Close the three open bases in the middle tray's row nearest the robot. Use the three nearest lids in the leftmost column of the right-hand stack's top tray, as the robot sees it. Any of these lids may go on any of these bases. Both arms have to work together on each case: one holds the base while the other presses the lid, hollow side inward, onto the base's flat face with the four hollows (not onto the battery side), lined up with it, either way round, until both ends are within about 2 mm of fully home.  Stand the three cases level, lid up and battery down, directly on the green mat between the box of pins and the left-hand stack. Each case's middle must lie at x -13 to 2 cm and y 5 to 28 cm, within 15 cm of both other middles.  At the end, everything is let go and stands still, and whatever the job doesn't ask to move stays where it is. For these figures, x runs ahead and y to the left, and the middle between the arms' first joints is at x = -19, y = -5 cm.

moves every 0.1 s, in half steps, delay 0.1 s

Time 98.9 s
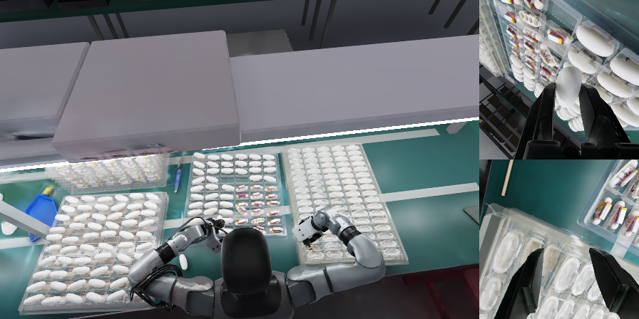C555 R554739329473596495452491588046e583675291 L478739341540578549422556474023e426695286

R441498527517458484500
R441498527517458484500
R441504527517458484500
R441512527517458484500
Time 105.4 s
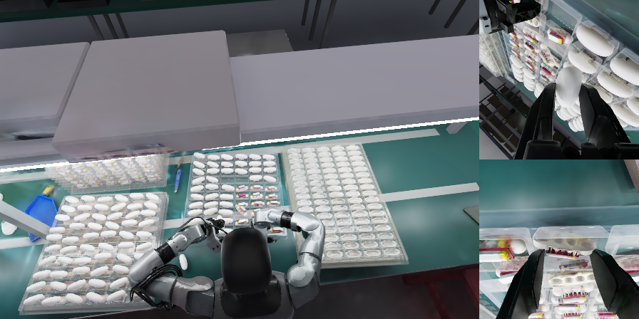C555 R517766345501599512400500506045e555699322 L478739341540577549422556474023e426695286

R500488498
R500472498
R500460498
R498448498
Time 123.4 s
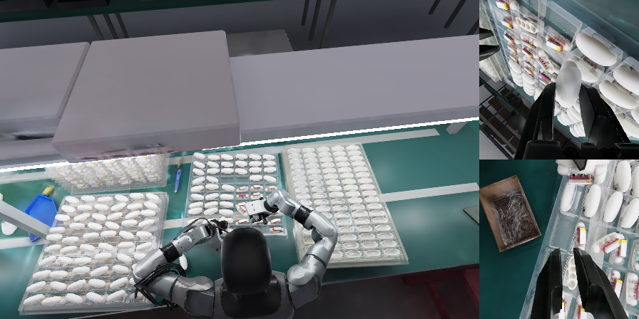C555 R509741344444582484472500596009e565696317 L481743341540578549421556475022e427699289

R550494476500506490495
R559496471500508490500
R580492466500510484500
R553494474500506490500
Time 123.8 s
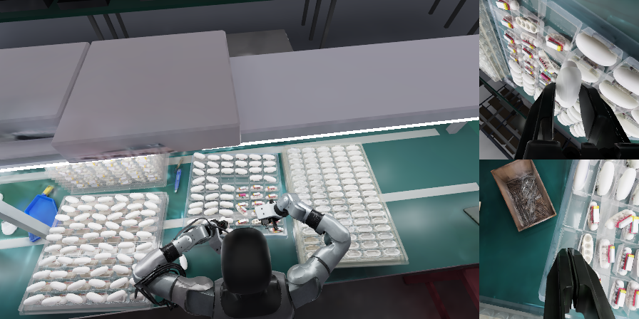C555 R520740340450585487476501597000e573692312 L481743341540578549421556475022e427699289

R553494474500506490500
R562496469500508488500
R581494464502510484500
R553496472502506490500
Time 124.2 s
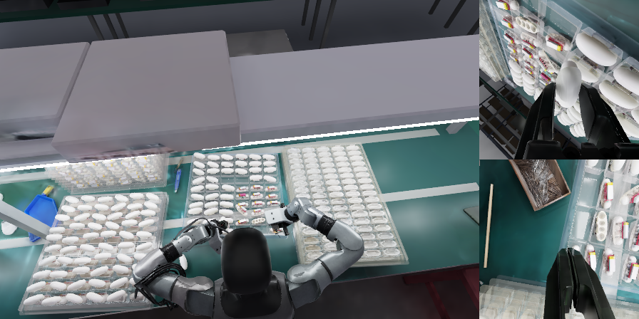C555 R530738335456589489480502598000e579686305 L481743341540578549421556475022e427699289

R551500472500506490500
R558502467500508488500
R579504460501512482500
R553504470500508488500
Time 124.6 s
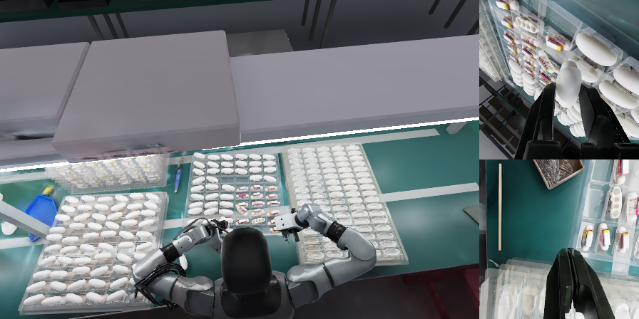C555 R540737330462592493484501599000e582680297 L481743341540578549421556475022e427699289

R552508468500508488500
R561512461499510484500
R581516450499514480500
R555514462498510486500
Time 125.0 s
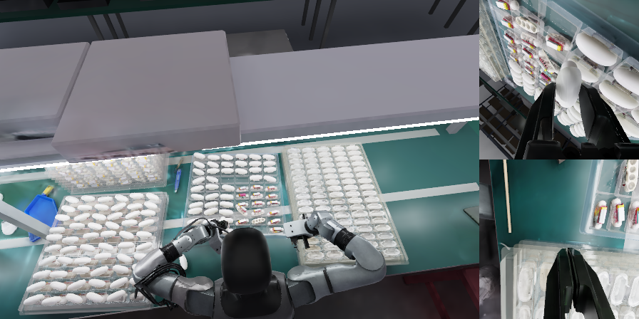C555 R550737324470595497488500599000e583672289 L481743341540578549421556475022e427699289

R558514463498510488500
R567516462498510486500
R581516458497512481500
R562514467496508487500
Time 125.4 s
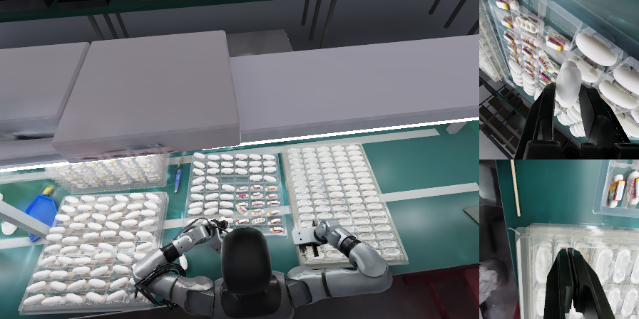C555 R559738319476597499493499600000e581666283 L481743341540578549421556475022e427699289

R559512475496508489500
R558510479495506491500
R560510481495508491500
R553510482495506493500
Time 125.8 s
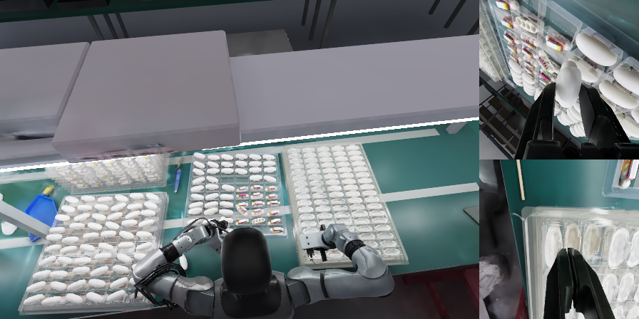C555 R566739316479598500494499600000e579663280 L481743341540578549421556475023e427699289

R547508481495506493500
R543506482495506493500
R541506482495508491500
R539508482495508491500e504504490
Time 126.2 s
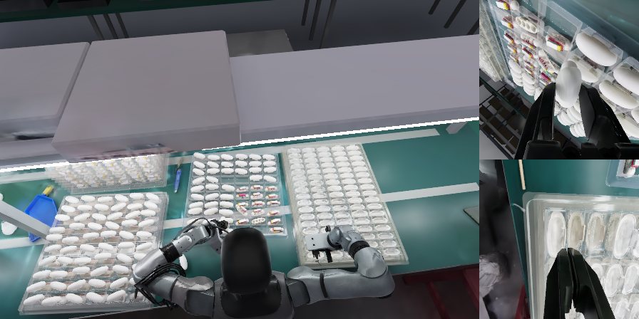C555 R570740316479598501494498600000e579663280 L481743341540578549421556475023e427699289

R539508482495506491500e504504490
R540508478493506493500
R537512473489508492500
R527508480491508495500
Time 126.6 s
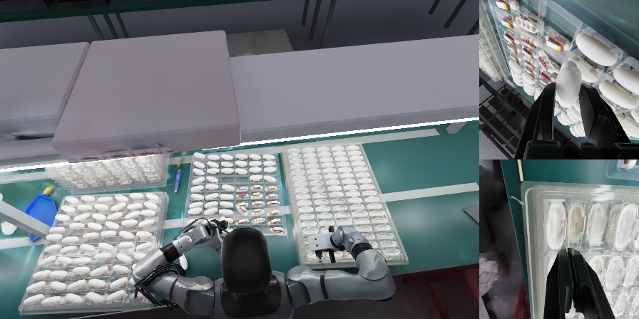C555 R573740316481598502495497600000e580664279 L481743341540578549421556475023e427699289

R525506484493506493500
R523506483493506493500
R523506483493506495500
R521506483493506495500
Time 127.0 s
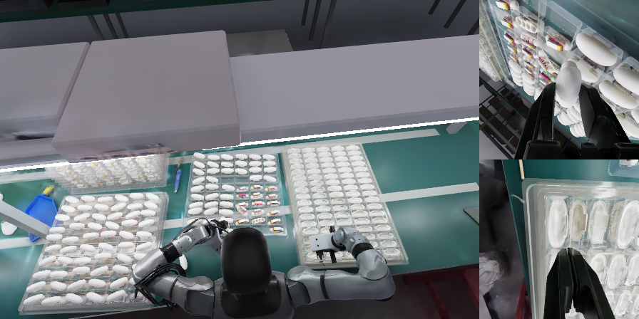C555 R574740315481598501495498600000e580664279 L481743341540578549421556475023e427699289

R516504488497504495500
R509502493
R507502495
hold
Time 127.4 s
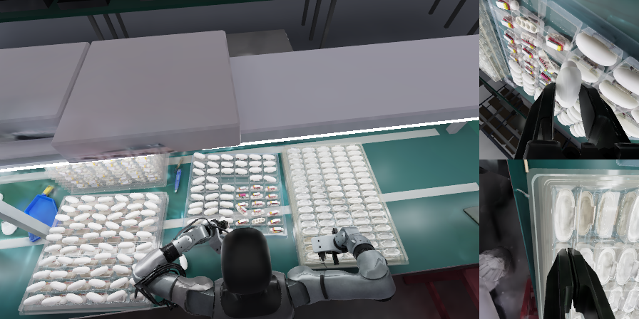C555 R576740313483599499497500600000e579663279 L481743341540578549421556475023e427699289

hold
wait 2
L493504495499502504500e499498496
L475518482502506514500e492492485
L452538460502514529500e487484468
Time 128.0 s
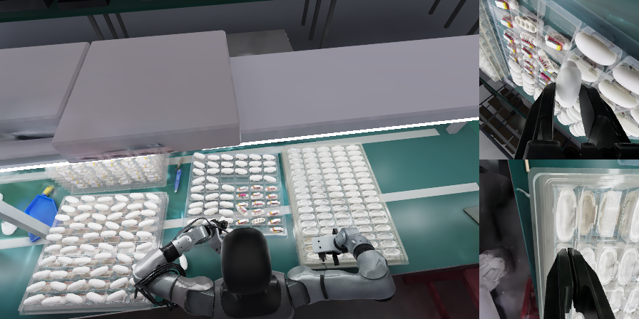C555 R576741313483599499497500600000e579663279 L480744341539578549420555475023e427699288

L431554439502524541500e485474455
L420564417498534550500e486466449
L415562400493540556500e490458448
L420556390487544555500e495456455
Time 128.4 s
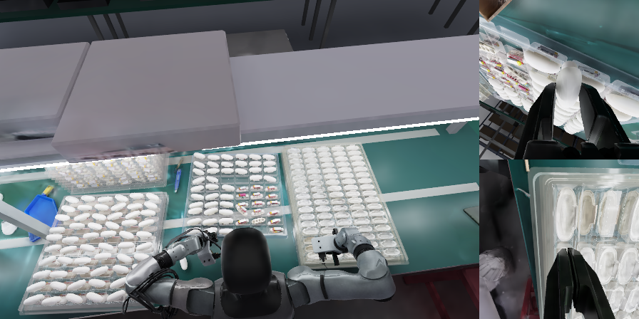C555 R576741313483599499497500600000e579663279 L466752330524586544407533486023e425694281

L428544394484544550500e500456464
L441532410484540540500e502462474
L462522433486528526500e502474484
L482514463490514513500e501490492
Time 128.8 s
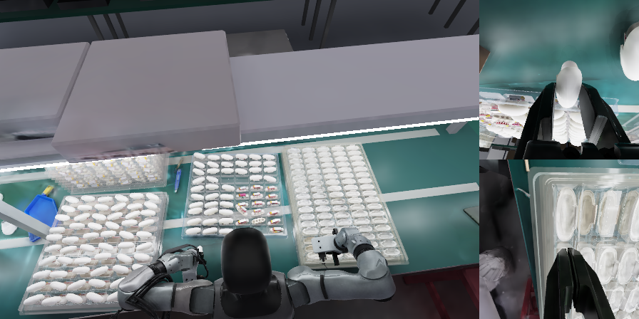C555 R576741313483599499497500600000e579663279 L454758314507594534400505508023e424686274

L495510479493506503500
L498508488
L498506490
L496506489
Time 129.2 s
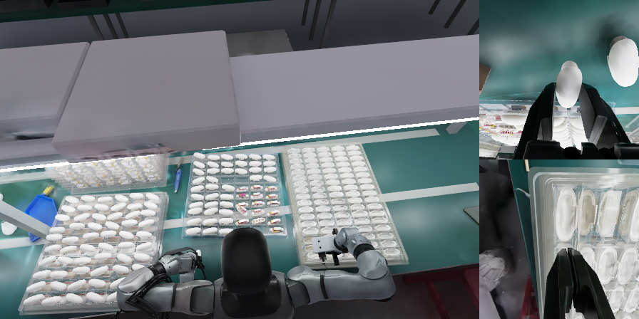C555 R576741313483599499497500600000e579663279 L453759312506594532401502512023e425685274

L496506489
L497506491
L497504493
L497504495
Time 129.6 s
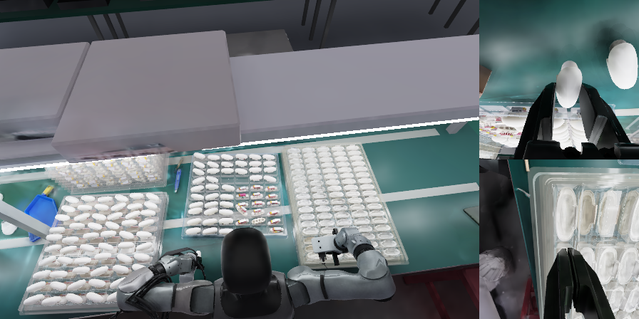C555 R576741313483599499497500600000e579663279 L453760311506595531401503513023e425685274

hold
hold
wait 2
L500512500
L500524500
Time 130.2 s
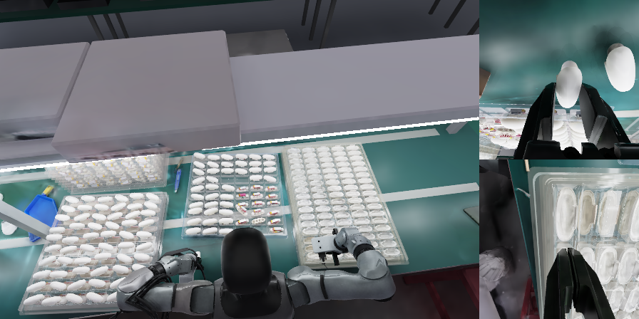C555 R576741313483599499497500600000e579663279 L452760311506595530401502512023e425686274

L502524502
L499518504
L499512504
L502510502
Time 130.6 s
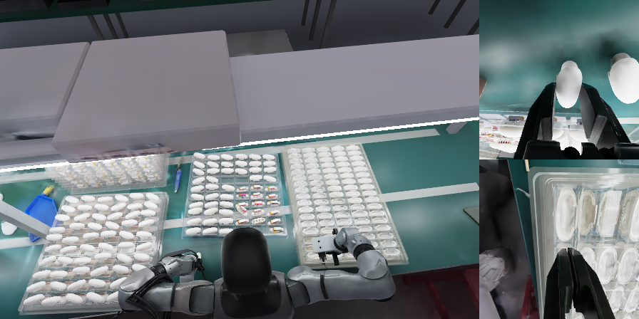C555 R576741313483599499497500600000e579663279 L452764310506595530401502513023e424689274

L502506502
L502506498
L502504498
L503504496500498500514
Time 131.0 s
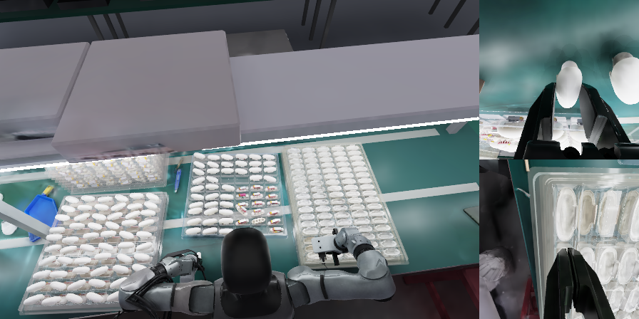C555 R576741313483599499497500600000e579663279 L453764311506595531401502513023e424689274

L503504496498498500514
L502504498500500500510
L506500503
hold
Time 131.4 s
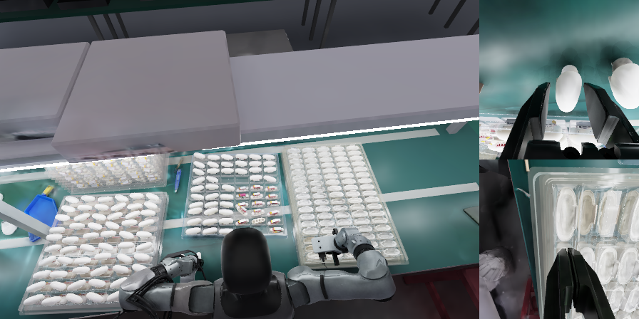C555 R576741313483599499497500600000e579663279 L452765310506595530401502512035e424690274

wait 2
L500494502
L500492500
L502480500
L500470500
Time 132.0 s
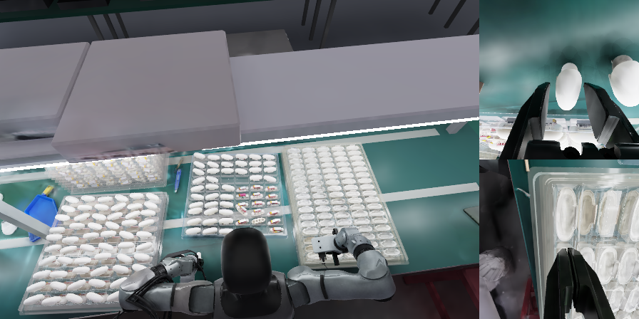C555 R576741313483599499497500600000e579663279 L452764311505595531401501513035e424689274

L502468500
L503470496
L505468497
L503464496
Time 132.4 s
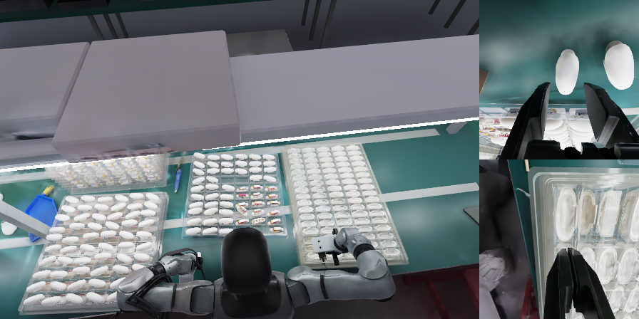C555 R576741313483599499497500600000e579663279 L452759311505595532401501513035e425685274

L504464499
L505466497
L505478497
L505490497
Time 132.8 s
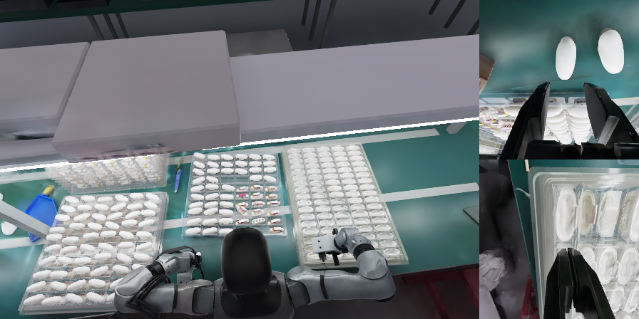C555 R576741313483599499497500600000e579663279 L452753311505595532401501513035e426679272

L504498499
hold
hold
R498516502500502486500
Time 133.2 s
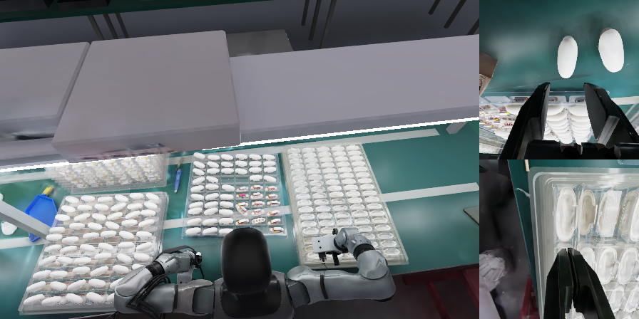C555 R576741313483599499497500600000e579663279 L452753311505595531401501513035e426679272

R498532502500502472500
R496536501501500466500
R497532504503498468500
R499524504502500476500
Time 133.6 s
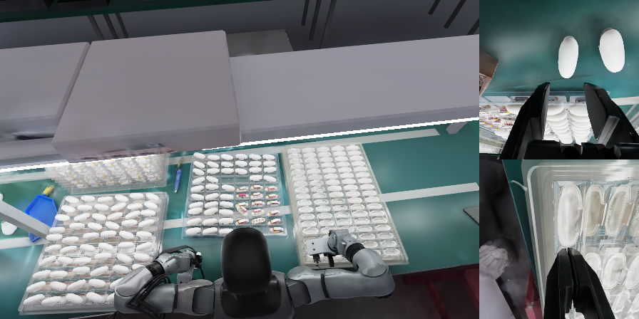C555 R576746313497600499498501600000e580665281 L453752311506595531401502513035e426679272

R499520504502500484500
R501514504501500492500
R504514503
R502508502
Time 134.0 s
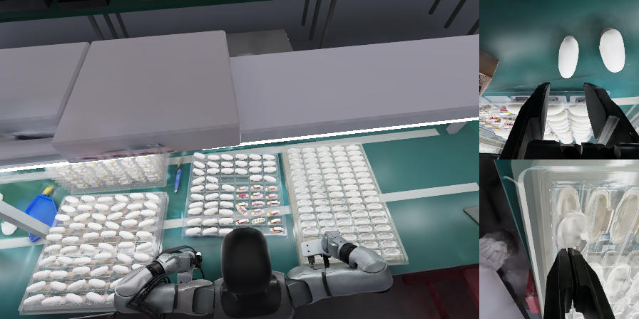C555 R575749313504600499498501600000e582668283 L453752311506595531401502513035e426679272

R500506502
R494504501
R488504502
R484504501
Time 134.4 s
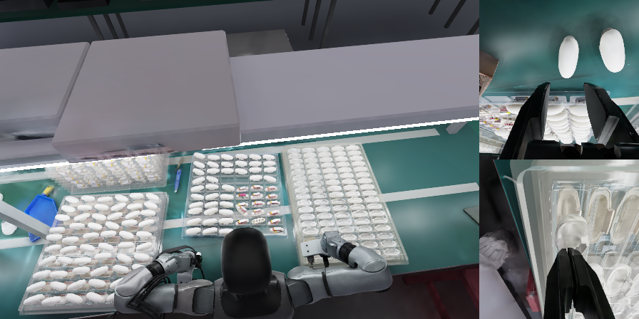C555 R575749313506600499498501600000e582668284 L453752311506595531401502513035e426679272

R478502501
R478498501
R482492501501496504500
R488488502501494506500
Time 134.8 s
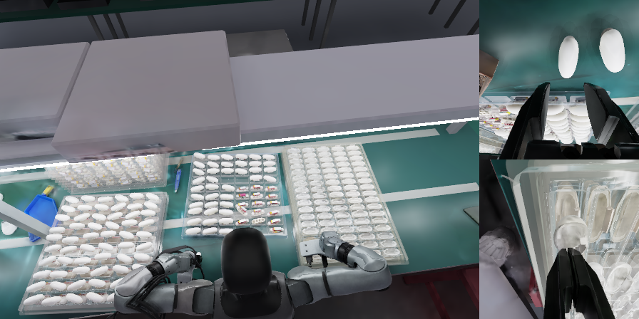C555 R574749313508600499500501600000e582669284 L453752311506595531401502513035e426679272

R498484502
R508488503
R514494504
R508504503
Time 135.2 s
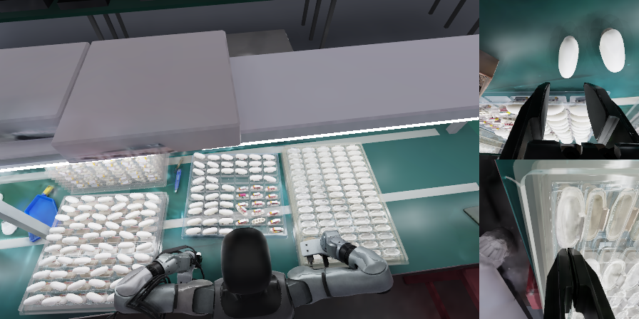C555 R575747313506600500498500600000e581667283 L453752311506595531401502513035e426679272

R504510499499500504500
R498516500499500506500
R496518499499500506500
R494518499500500510500
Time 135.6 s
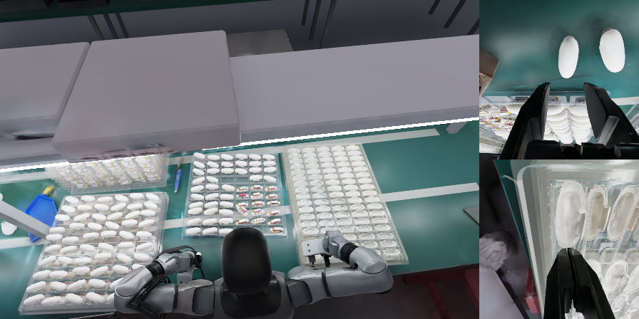C555 R575748313503600500498501600000e581667283 L453752311506595531401502513035e426679272

R496516499500500514500
R496512497500500516500
R498506498498500516500
R492502497498502526500
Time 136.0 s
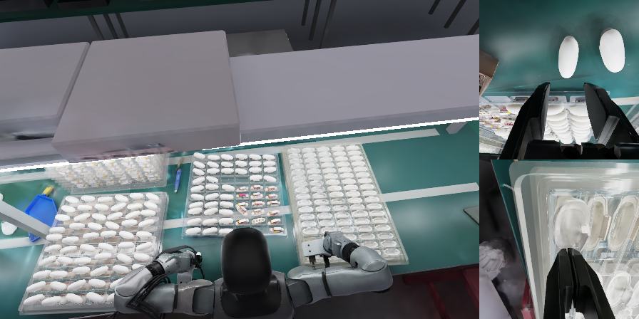C555 R574751314495600500497500600000e582668284 L453752311506595531401502513035e426679272

R486500498498502536500
R480500497497502542500
R476500498497502542500
R472500498499502534500
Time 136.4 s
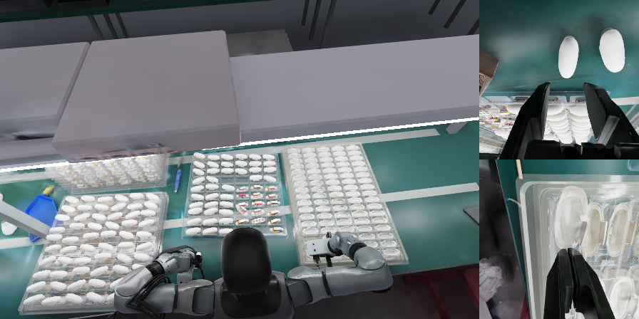C555 R572751313476597499497500600000e582669284 L453752311506595531401502513035e426679272

R468500497500500528500
R464500498499500520500
R466500499498500514500
R470498499499500508500
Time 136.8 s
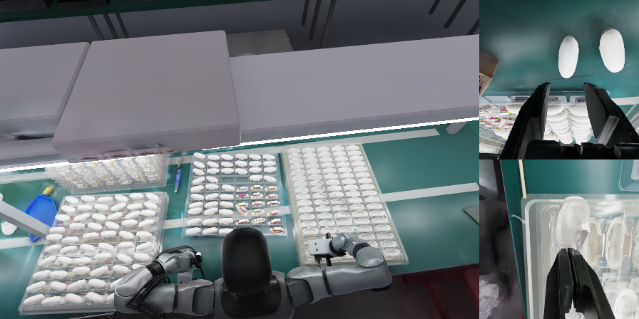C555 R569751313464593499498501600000e583671285 L453752311506595531401502513035e426679272

R468494499499500506500
R468492499499498506500
R470492499
R483492503
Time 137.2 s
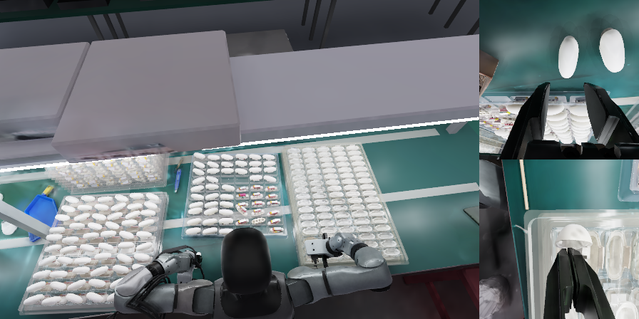C555 R565750313461592498498501600000e583670285 L453752311506595531401502513035e426679272

R490490502
R493490503
R495490503
R514480504501500504500
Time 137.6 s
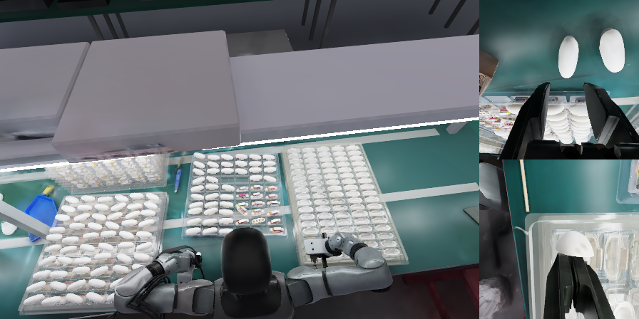C555 R564749313462592498498502600000e582670284 L453752311506595531401502513035e426679272

R534470505501500506500
R556452507503500509500
R564438502501500508500
R542452503501500506500
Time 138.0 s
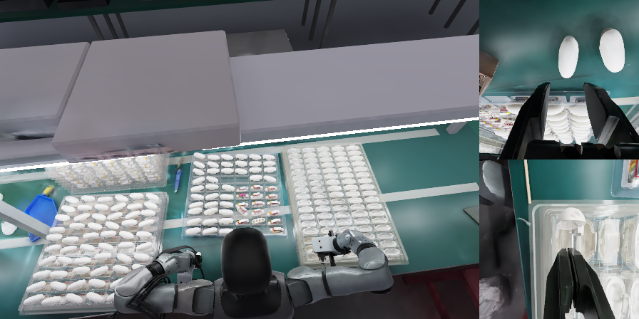C555 R571743313459591498498501600000e582668283 L453752311506595531401502513035e426679272

R518476503
R500494502
hold
hold
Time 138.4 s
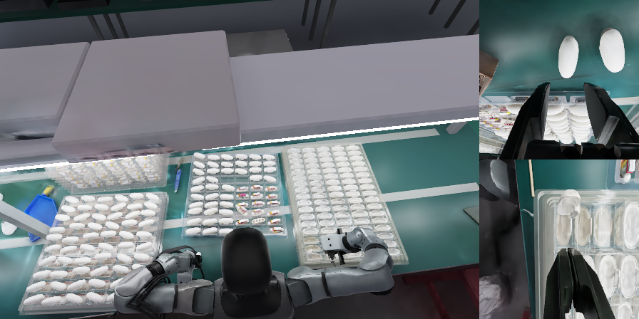C555 R575739313457590498497501600000e582668283 L453752311506595531401502513035e426679272

hold
L504500501498498498500e500500500
L516502502500496490500e498506502
L533504507497490479500e495514505
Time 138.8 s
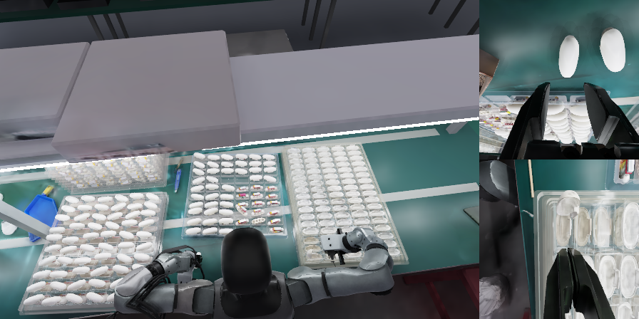C555 R575739313457590498498501600000e582668283 L453752311506595531401502512035e426679272

L555504513497486465500e493526509
L572504515495480455500e492536513
L584500519494476446500e491542517
L597494525491472438500e493550521
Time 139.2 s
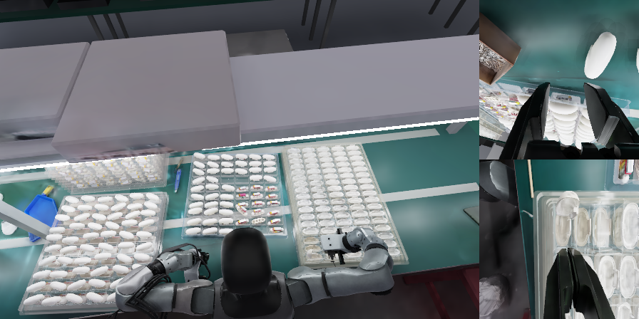C555 R575739313457590498498501600000e582668283 L462753313523593531403522504035e425683274

L605486531488470431500e496556526
L610478533483466427500e499560530
L612472538478464422500e505564533
L611464542474462421500e513568536
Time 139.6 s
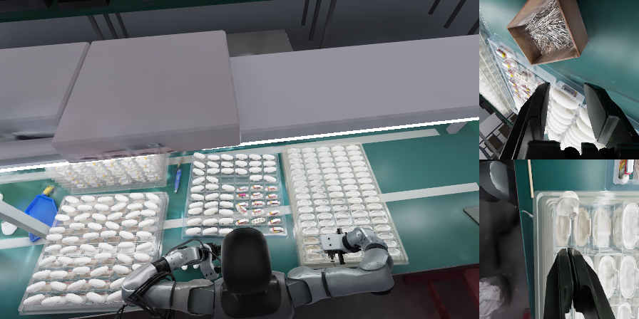C555 R575739313457590498498501600000e582668283 L481751319553579532421559485035e425694278

L609462543468462420500e518570539
L604460545463462423500e526570541
L600462544457462426500e534568544
L595466539452464432500e542564543
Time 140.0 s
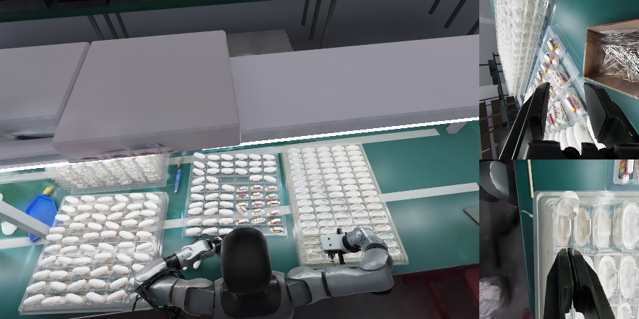C555 R575739313457590498498501600000e582668283 L500744326577553534462582458035e428706285

L594472535447468437500e550560544
L593480525442472442500e556556543
L595488515439476450500e562552542
L595494503438482458500e567544539
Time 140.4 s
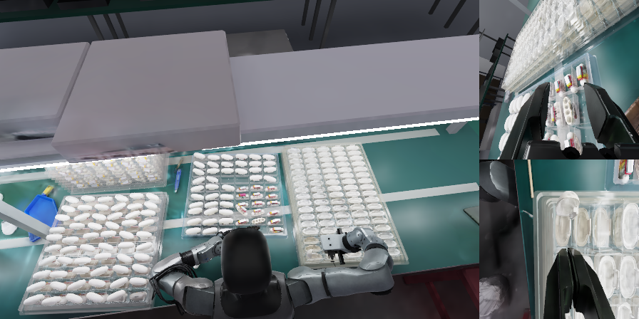C555 R575739313457590498498501600000e582668283 L517740332587533537503571429035e437717293

L597500489439488466500e569538535
L595502476440494472500e570530531
L595504462443500479500e571524527
L591502451446506485500e569518525
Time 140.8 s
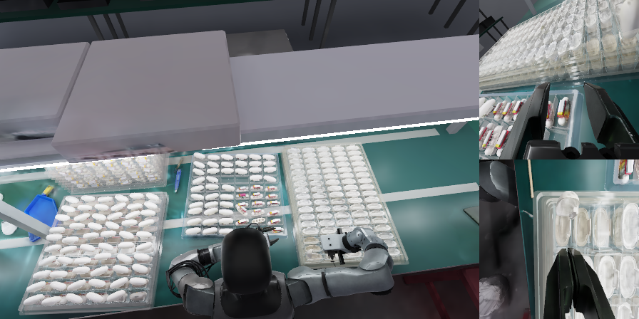C555 R575739313457590498498501600000e582668283 L534740330591527533521538410035e449724298

L586500443449510490500e568514521
L577500437454512495500e562508516
L569496436462512496500e557506513
L558494438470514499500e549502510
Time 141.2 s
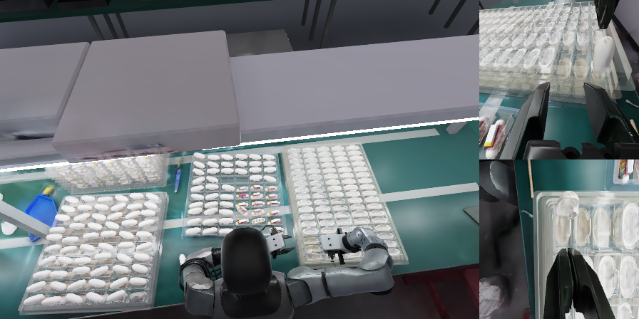C555 R575739313457590498498501600000e582668283 L548741322593530521519509402035e460726302

L547492445476514498500e539500508
L536492453482512499500e532500505
L523490467490508498500e522500503
L516488478496506497500e514500502
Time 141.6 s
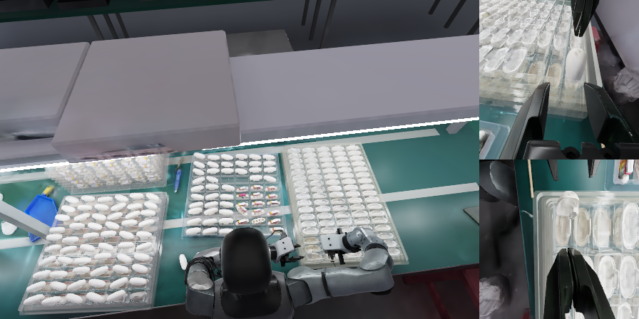C555 R575739313457590498498501600000e582668283 L554742314594533511514494401035e466727303

L510486487
L510484489
L510484489
L512484490
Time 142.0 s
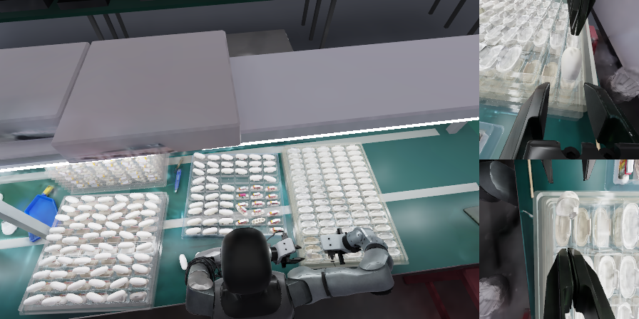C555 R575739313457590498498501600000e582668283 L555742313594534510513493401035e466727303

L507488491
L505492495
L503496496
hold
